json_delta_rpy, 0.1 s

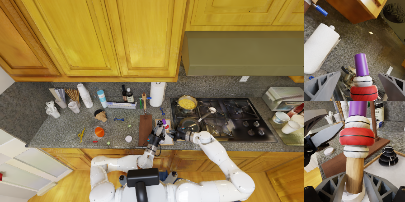R 449 -196 128, 47 79 -39, 77 -58 -26, 23. L 463 -139 191, 83 -49 26, -56 -68 47, 58. Camera -87 -37 1111, 67 -4 -74, -6 -100 -1

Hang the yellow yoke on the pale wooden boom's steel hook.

{"right": {"position": {"x": 0.0, "y": -0.1, "z": -0.3}, "grip": 0.00}, "left": {"position": {"x": 1.5, "y": 26.7, "z": -3.9}, "rotation": {"roll": 1.2, "pitch": 1.5, "yaw": 0.9}, "grip": 0.76}}
